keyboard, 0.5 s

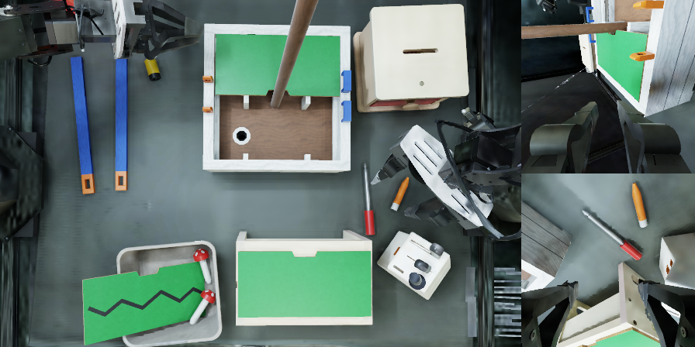R 220 574 -15, -29 93 -23, 69 4 -72, 63. L -81 539 217, 91 38 19, -39 92 3, 21. Camera 701, 3 100 3, 100 -3 0

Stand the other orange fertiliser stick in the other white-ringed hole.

R> f44 w2
